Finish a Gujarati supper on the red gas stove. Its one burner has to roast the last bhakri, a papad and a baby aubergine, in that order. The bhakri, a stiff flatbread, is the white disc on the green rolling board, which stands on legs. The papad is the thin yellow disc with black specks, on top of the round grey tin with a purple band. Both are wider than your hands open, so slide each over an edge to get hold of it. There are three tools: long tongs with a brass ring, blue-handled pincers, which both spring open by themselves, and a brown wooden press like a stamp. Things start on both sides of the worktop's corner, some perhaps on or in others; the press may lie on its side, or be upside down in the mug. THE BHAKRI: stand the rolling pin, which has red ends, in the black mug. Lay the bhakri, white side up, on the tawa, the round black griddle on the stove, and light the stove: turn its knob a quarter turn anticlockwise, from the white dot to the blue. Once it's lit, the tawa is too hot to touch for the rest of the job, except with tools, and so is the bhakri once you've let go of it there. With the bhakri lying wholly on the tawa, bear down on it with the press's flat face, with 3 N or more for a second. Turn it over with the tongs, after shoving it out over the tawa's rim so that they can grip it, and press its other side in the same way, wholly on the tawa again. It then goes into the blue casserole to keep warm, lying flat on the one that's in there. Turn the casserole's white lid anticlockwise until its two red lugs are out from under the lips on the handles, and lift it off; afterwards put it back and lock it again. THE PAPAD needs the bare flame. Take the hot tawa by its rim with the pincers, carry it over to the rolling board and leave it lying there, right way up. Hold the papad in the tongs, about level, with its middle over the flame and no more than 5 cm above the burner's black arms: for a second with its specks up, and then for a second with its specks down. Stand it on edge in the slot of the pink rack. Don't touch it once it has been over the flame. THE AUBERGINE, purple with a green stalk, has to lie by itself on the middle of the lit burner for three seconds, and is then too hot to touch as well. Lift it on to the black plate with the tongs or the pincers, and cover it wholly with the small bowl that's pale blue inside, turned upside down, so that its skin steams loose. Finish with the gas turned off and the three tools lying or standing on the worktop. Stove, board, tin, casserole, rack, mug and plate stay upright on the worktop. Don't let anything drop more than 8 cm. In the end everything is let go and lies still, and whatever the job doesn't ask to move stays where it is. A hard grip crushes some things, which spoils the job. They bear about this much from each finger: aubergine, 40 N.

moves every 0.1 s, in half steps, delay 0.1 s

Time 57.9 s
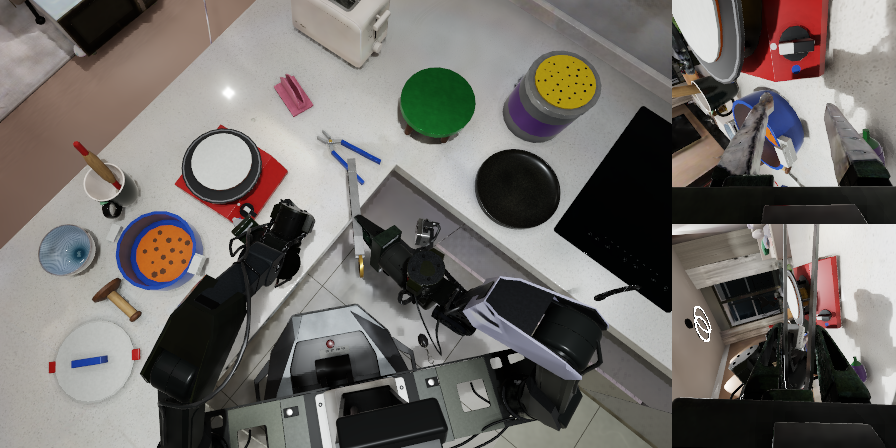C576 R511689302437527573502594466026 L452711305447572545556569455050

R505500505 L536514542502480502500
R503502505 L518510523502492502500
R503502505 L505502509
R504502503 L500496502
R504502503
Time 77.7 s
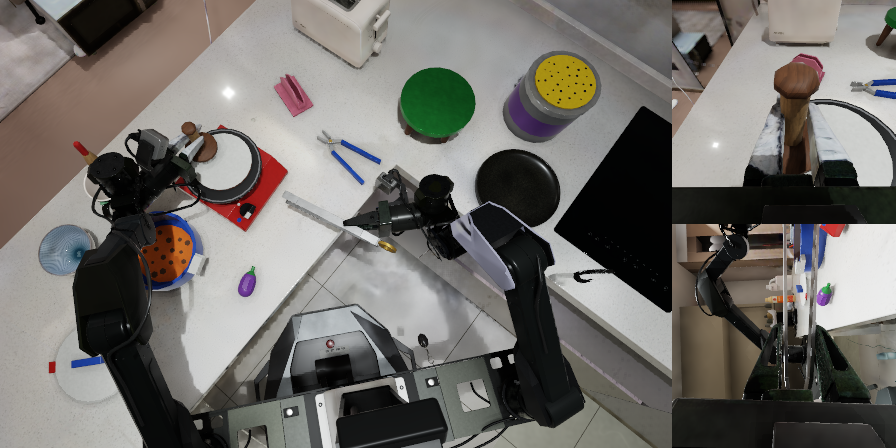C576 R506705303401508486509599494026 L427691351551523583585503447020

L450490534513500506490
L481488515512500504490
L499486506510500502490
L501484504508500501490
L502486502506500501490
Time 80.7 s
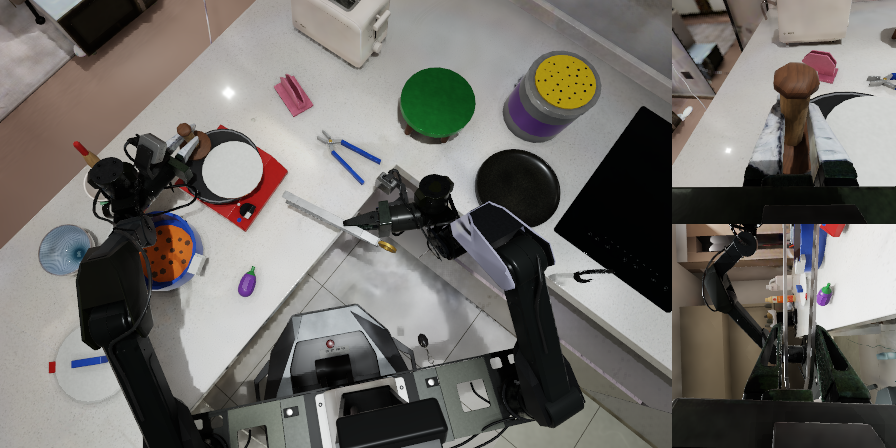C576 R506705303401508486509599494026 L426694351549520585585510448020

L541504474
L532504481
L523504486
L503500496
L491500505
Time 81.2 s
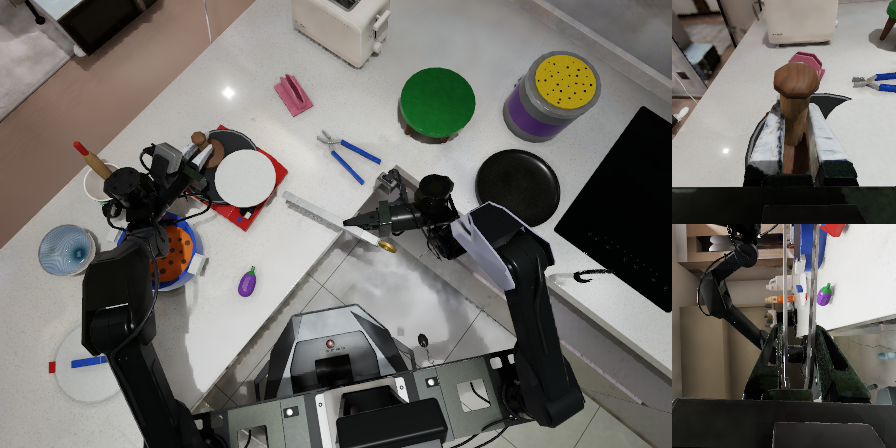C576 R506705303401508486509599494026 L433694347550520585585510448020

L481472507
L477440504
L443440474502490500490
L415448448506484503490
L418480444502484500490
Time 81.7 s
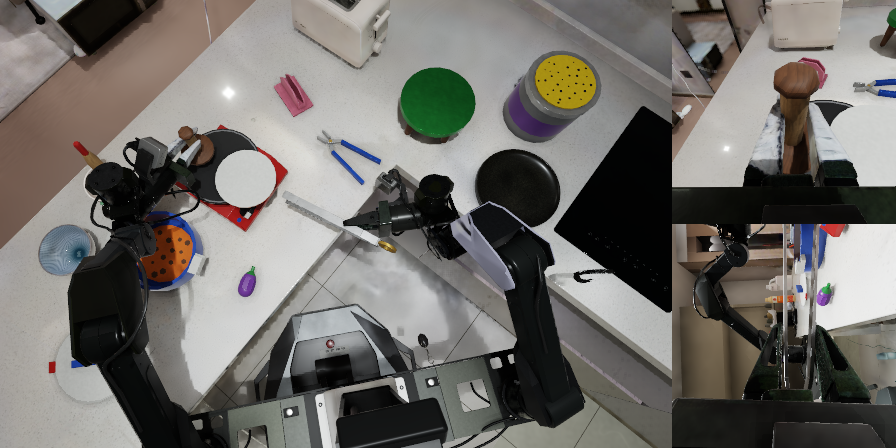C576 R506705303401508486509599494026 L427686345547520586586509450020

L436496455498488500490
L472504475
L489498490
L498494498
L500494498
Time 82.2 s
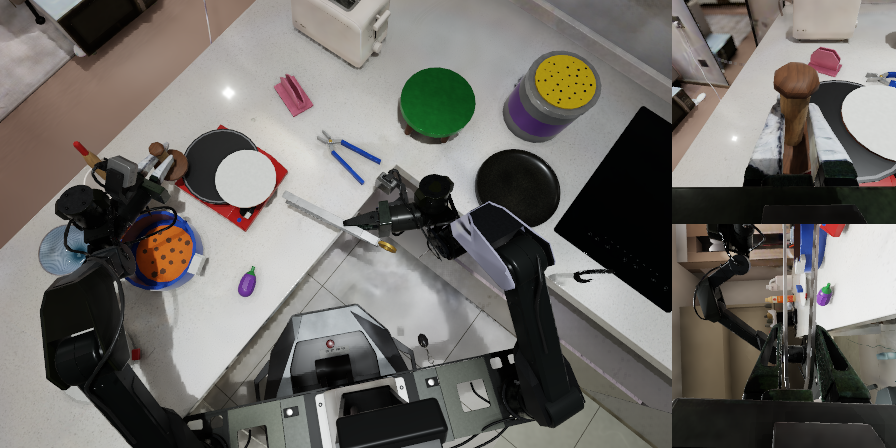C576 R506705303401508486509599494026 L416686338541522589590508457020

L498494500
L498494500
hold
hold
hold
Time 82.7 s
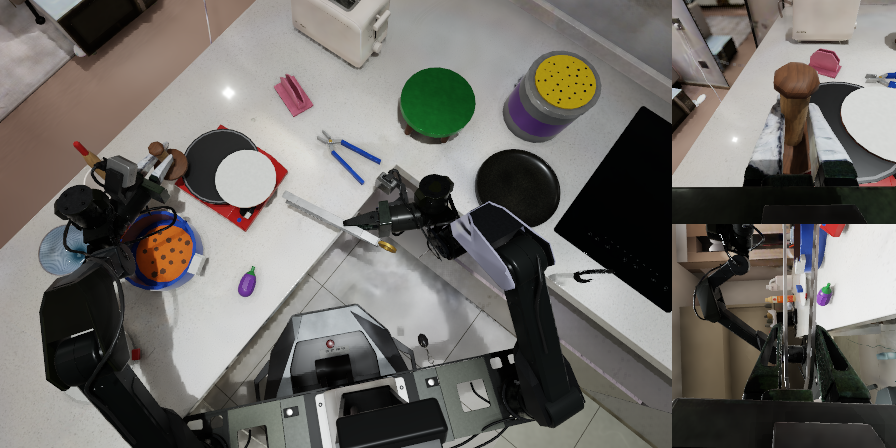C576 R506705303401508486509599494026 L416686338541521589590508457020

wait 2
R486504514503494505500
R473510528506488511500
R458514532503492509500
R451520524
R448516518
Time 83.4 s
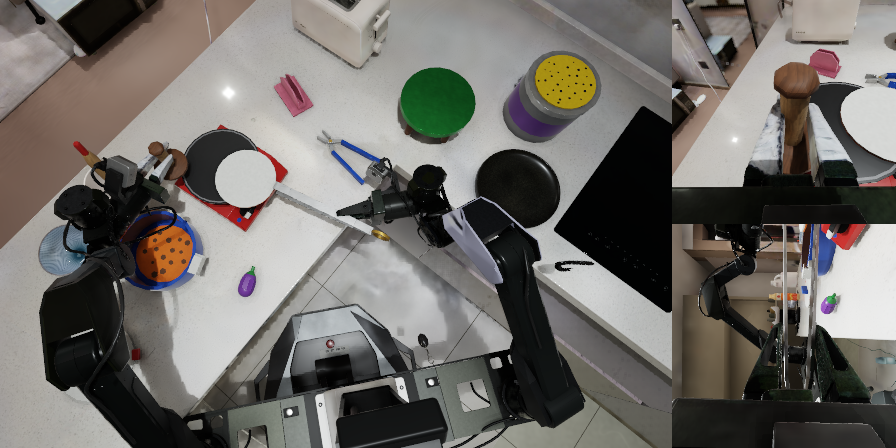C576 R501704309402503482503600498026 L416686338541521589590508456020

R445506513
R458504509
R469506503
R484506499
R490504496
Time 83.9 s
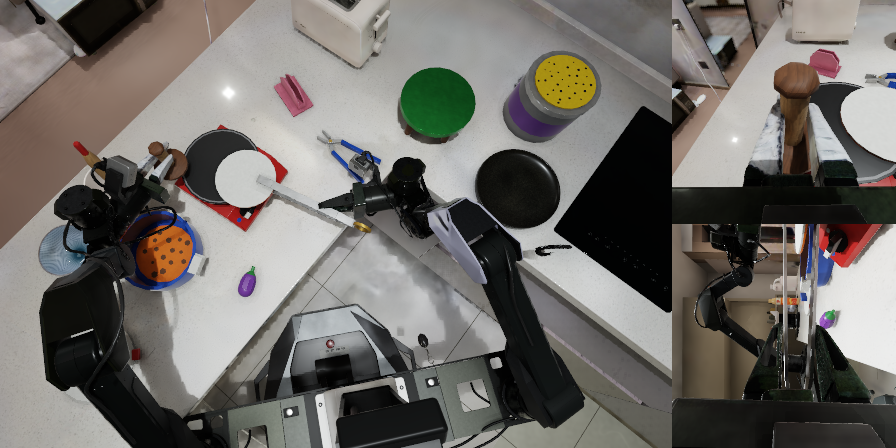C576 R492705313402503482503600498026 L416686338541521589590508456020

R495502495498500498474
R495502495500500500474
R495500495500500500485
R495502495498500500485
R496502497498498500485
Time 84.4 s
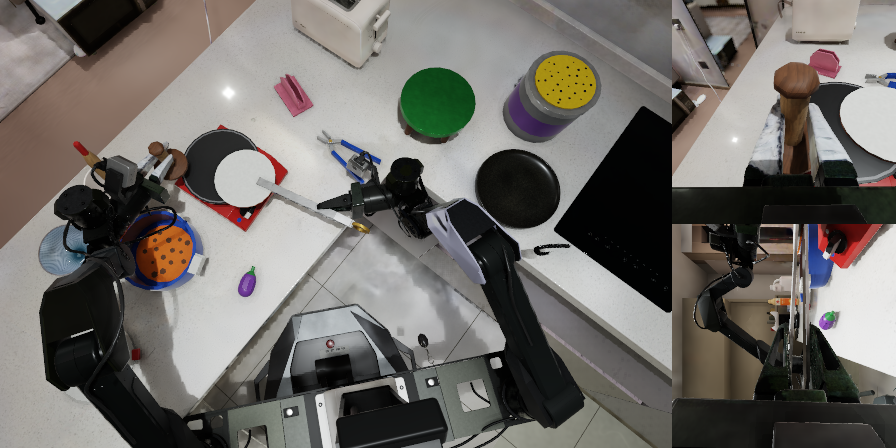C576 R492706312402503482503600498016 L416686338541521589590508456020

hold
hold
hold
hold
R500486498 L488500498500498500490
R500472498 L474500496500494500490
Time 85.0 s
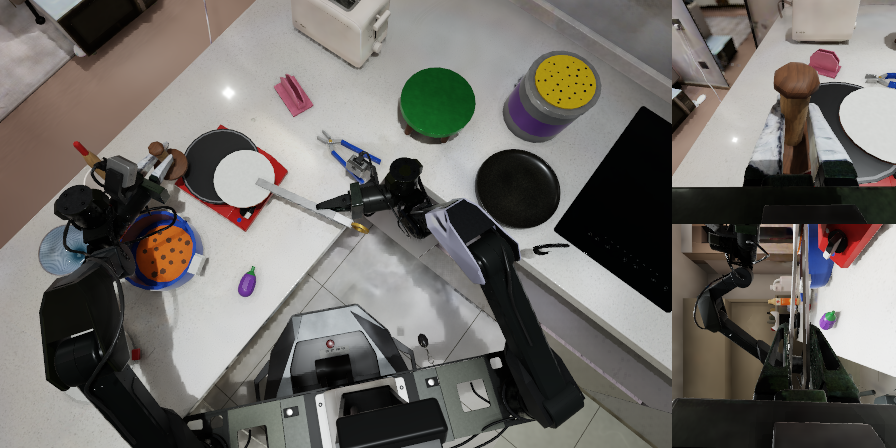C576 R491706312402503482503600497016 L416686338541521589590508456020

R500450500513500492490 L447500491500488500490
R500430500529498485490 L425498488502484500490
R498410500551498472490 L433500489502486500490
R498402502571496463490 L451502492500490500490
R496400499580494456490 L476504496
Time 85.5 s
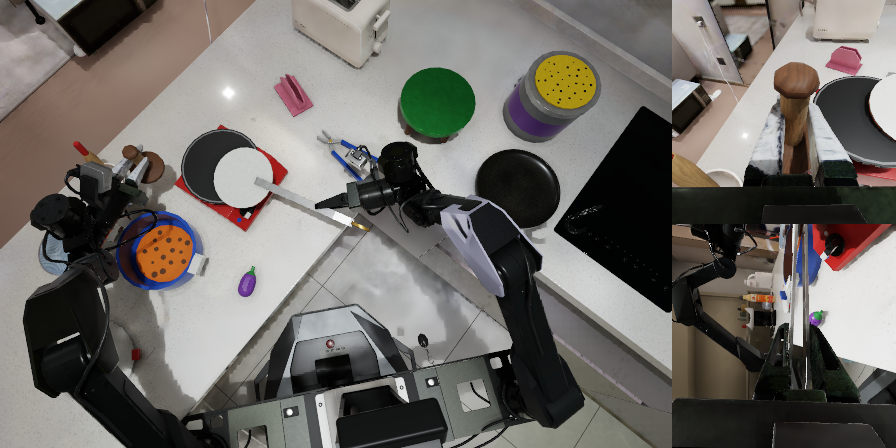C576 R491699312404523483520596520016 L404685336533520592593510465020

R497400495585494453490 L492504499
R493406495582492455490 L498506500
R487416494578488458490 L498506500
R483430495574488457490
R479438494574488457490
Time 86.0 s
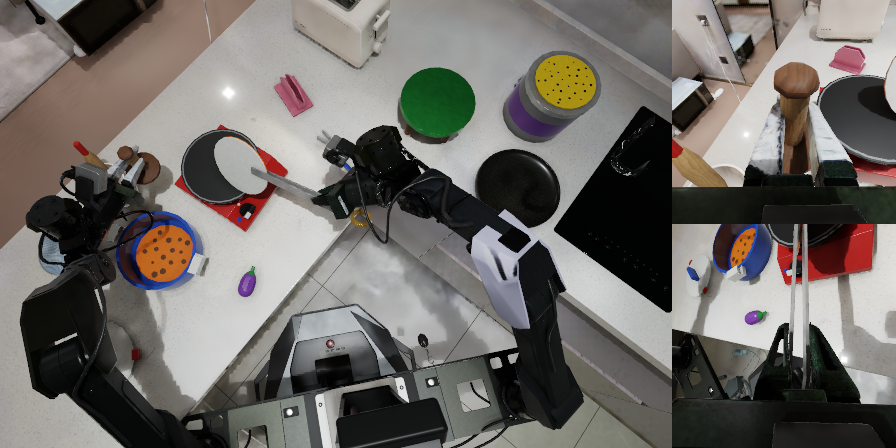C576 R491684313426566510549543576016 L402685335532520593593510466020

R473448493574484457490
R470458495574482457490
R466476498572482457490
R464492498568480455490
R461498502568480455490
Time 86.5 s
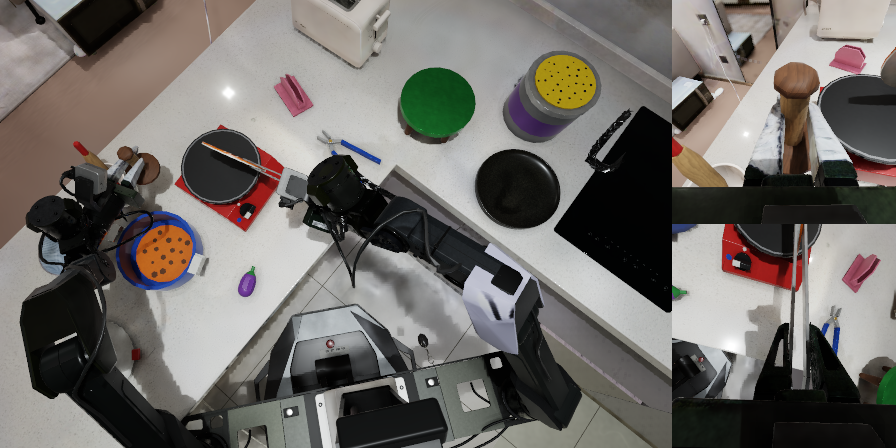C576 R487676314453573550538466586016 L402685335532520593593509466020

R461504502570480455490
R459512503568478455490
R461516504566478454490
R462520508566478456490
R464522508564480458490
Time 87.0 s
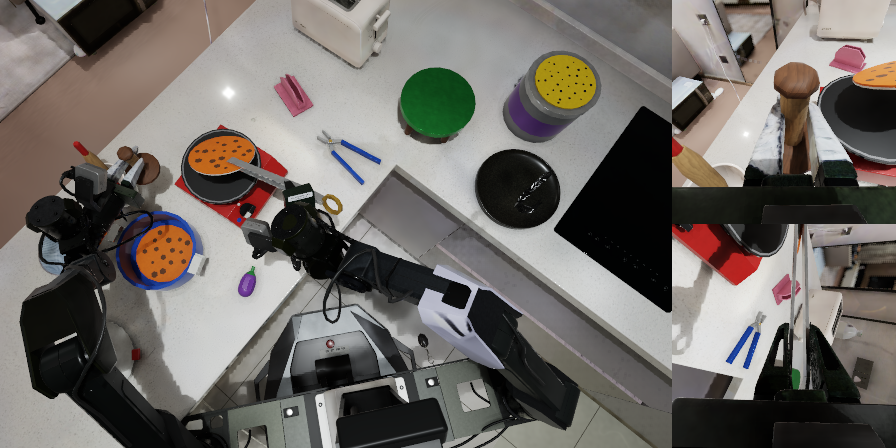C576 R478677317467547582494413548016 L402685335532520593593509466020

R473522506548486469490
R481520503532492481490
R491510503516496490490
hold
R502492502
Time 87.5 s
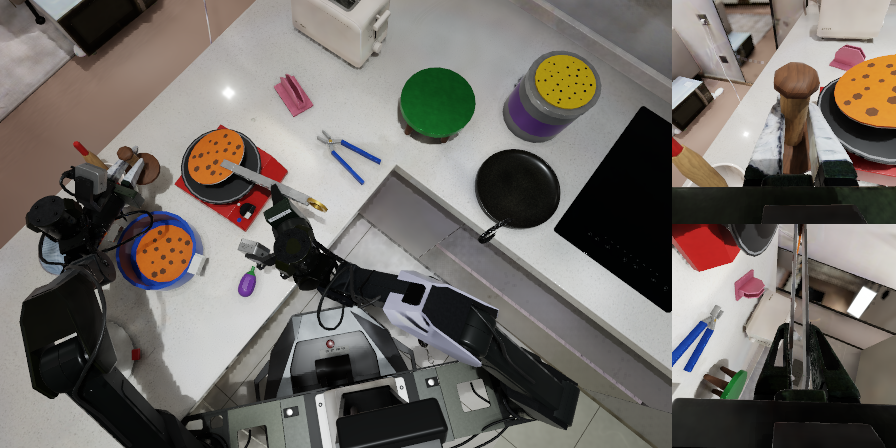C576 R473682318466528589469407518016 L402685335532520593593509466020

R501488504
R502488502
R502490502
R502492502
R502496502
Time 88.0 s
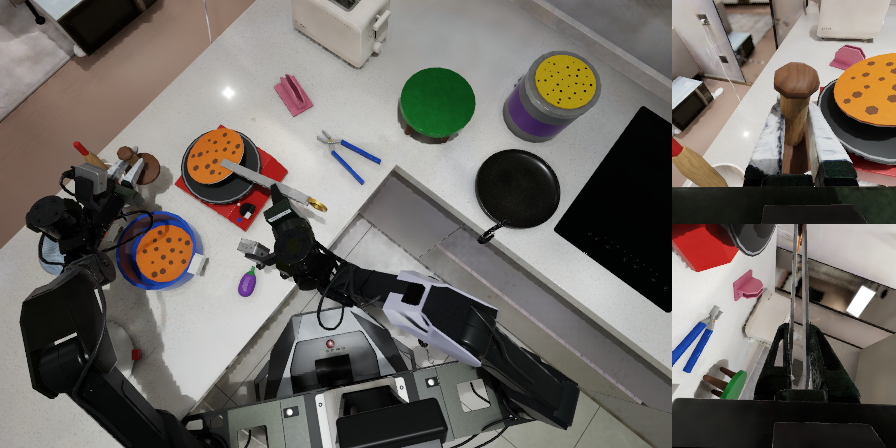C576 R473681318465527590470406517016 L402685335532520593593509466020

hold
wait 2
R502506500
R502512498
R501526496
R499540494
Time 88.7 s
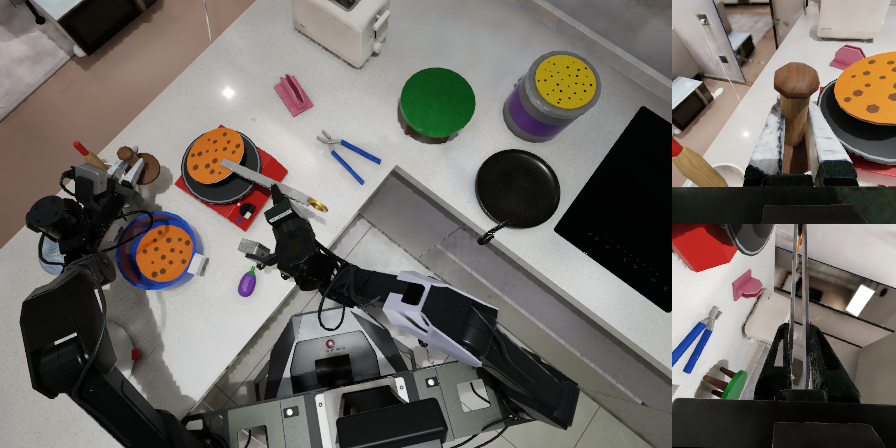C576 R473681318465527590471406517016 L402685335532520593593509466020

R499542492
R499538494
R499522496
R498510498
R498504498500500500514
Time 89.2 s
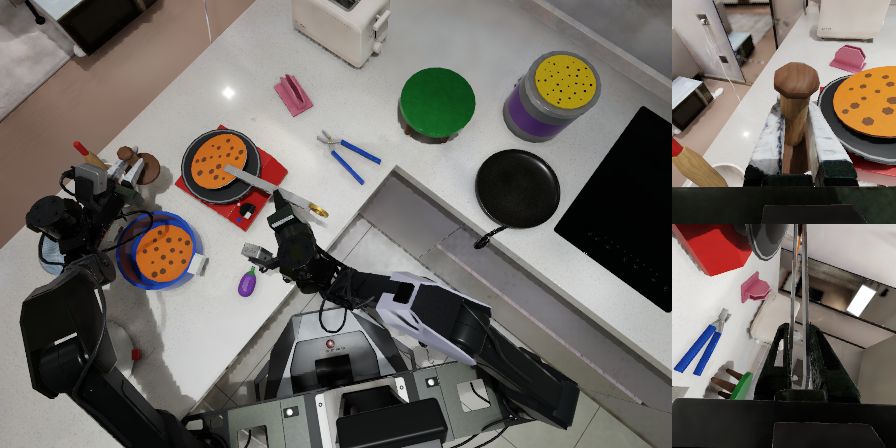C576 R474687317465527590471406517016 L402685335532520593593509466020

R498506498
R498506498498500500496
R499508496498500498488
R500506498498500498493
R498504498
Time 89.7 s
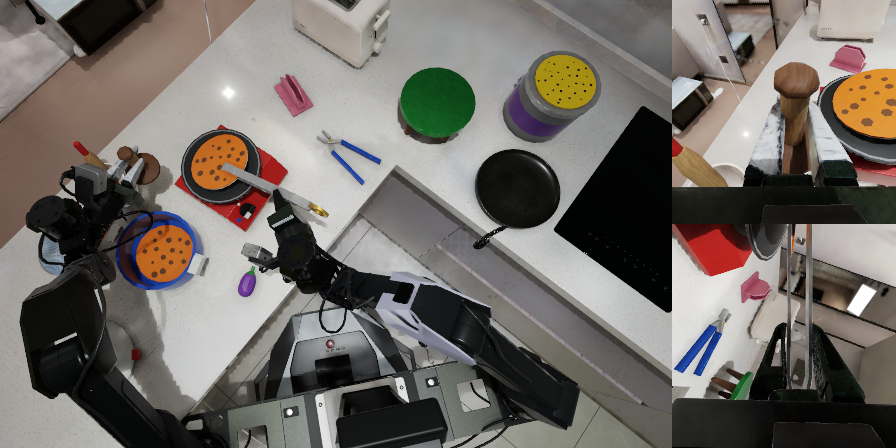C576 R474687317466527590471406517021 L402685335532520593593509466020

hold
hold
R509502495
R518506489
R536510480
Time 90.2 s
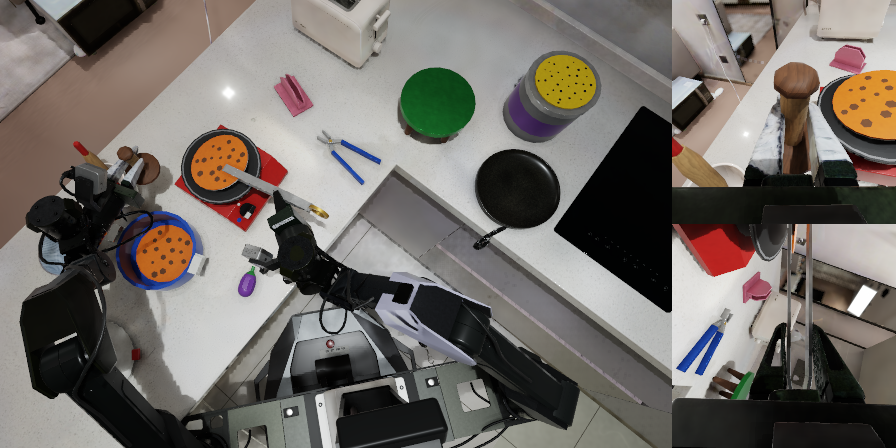C576 R474688316466527590470406517021 L402685335532520593593509466020

R547510471
R556508467
R558504465
R558490465502500502504
R556480467
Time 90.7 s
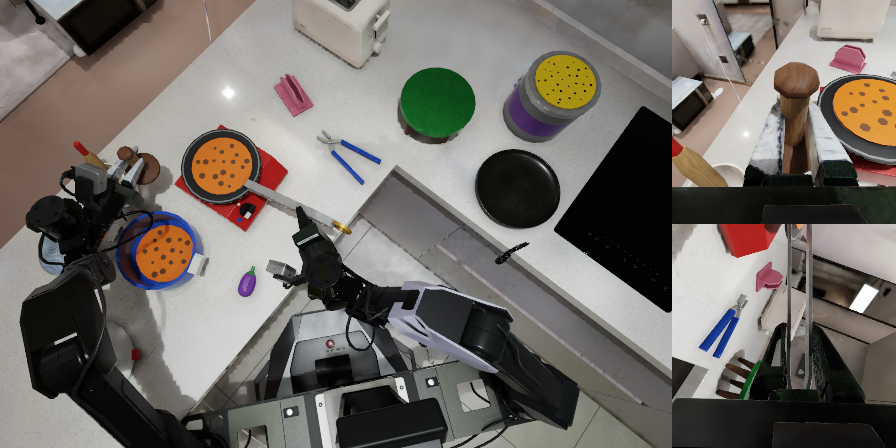C576 R487692308466528590470406517023 L402685335532520593593509466020

R536478480
R515482492
R504490499
hold
hold
